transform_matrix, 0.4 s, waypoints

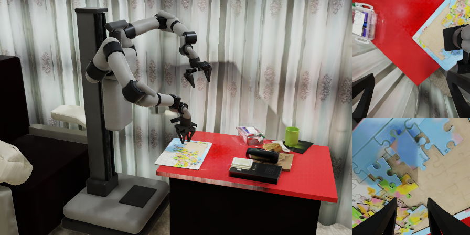R 352 30 52, 1 -1 -100, 57 82 0, 36. L 398 137 341, 31 -2 -95, -67 -71 -21, 89. Camera 914 -1656 830, -32 88 -34, 94 34 0
right matrix: -0.824 0.567 0.012 0.352 0.567 0.824 -0.006 0.030 -0.013 0.002 -1.000 0.052; gripper: 0.036
left matrix: 0.675 -0.668 0.313 0.398 -0.700 -0.714 -0.015 0.137 0.234 -0.209 -0.950 0.341; gripper: 0.089

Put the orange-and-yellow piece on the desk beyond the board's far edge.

right matrix: -0.455 0.890 -0.011 0.366 0.890 0.455 -0.012 -0.031 -0.006 -0.015 -1.000 0.040
